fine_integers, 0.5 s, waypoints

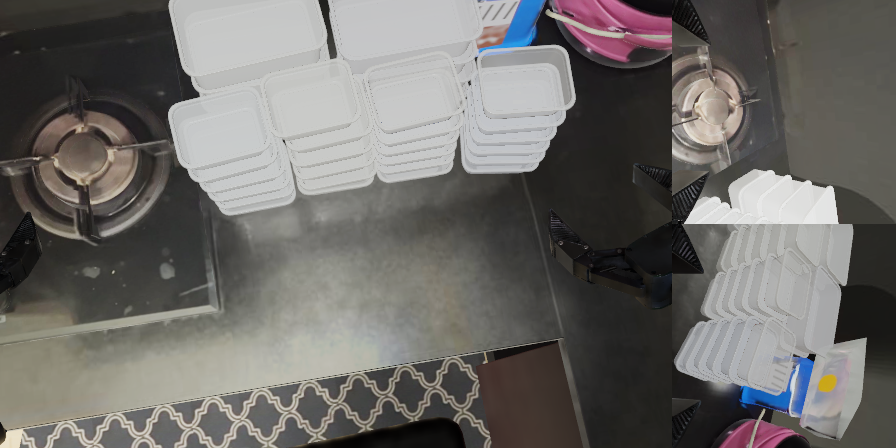R 382 -324 266, 80 23 -56, 29 -96 1, 103. L 481 328 252, 78 -23 -58, -27 -96 2, 103. Camera 200 -12 1023, 24 -5 -97, -18 -98 0
38167,-32434,26573,-26382,-3986,-14056,10300,48145,32835,25206,26482,-3439,13643,10300

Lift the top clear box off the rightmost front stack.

41109,-32410,26622,-25814,-6154,-13198,10300,46528,28319,23945,25893,-4879,13335,10300
